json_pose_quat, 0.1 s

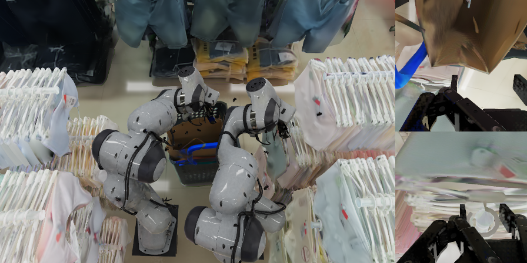R 310 -357 963, -2 -52 -86, 99 7 -7, 49. L 454 -53 831, 0 -32 -95, 95 28 -10, 74. Camera -260 -13 1983, 48 2 -88, 3 -100 -1
{"right": {"position": [0.310, -0.357, 0.963], "rotation": [0.172, 0.649, 0.712, -0.205], "gripper": 0.049}, "left": {"position": [0.454, -0.053, 0.831], "rotation": [0.096, 0.583, 0.796, -0.132], "gripper": 0.074}}

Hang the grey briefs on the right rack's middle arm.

{"right": {"position": [0.313, -0.362, 0.961], "rotation": [0.174, 0.648, 0.712, -0.205], "gripper": 0.018}, "left": {"rotation": [0.096, 0.584, 0.796, -0.131], "gripper": 0.075}}
